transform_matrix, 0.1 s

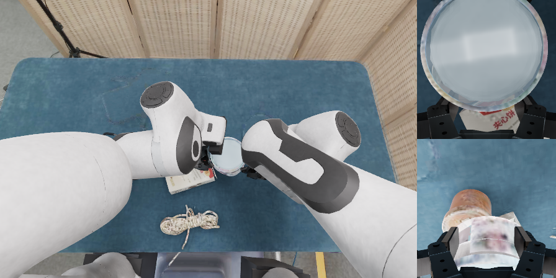R 360 -118 143, 6 41 -91, -99 10 -2, 56. L 369 -14 129, -4 -34 -94, -100 9 1, 56. Camera 147 -14 850, 35 2 -94, 9 -100 1
right matrix: -0.086 -0.995 0.058 0.360 -0.908 0.102 0.407 -0.118 -0.410 -0.017 -0.912 0.143; gripper: 0.056
left matrix: -0.079 -0.996 -0.039 0.369 -0.938 0.088 -0.336 -0.014 0.338 0.010 -0.941 0.129; gripper: 0.056

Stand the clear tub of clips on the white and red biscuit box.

right matrix: -0.095 -0.994 0.047 0.345 -0.899 0.106 0.424 -0.059 -0.427 -0.002 -0.904 0.149
left matrix: -0.097 -0.994 -0.039 0.352 -0.918 0.105 -0.383 0.008 0.385 -0.001 -0.923 0.141
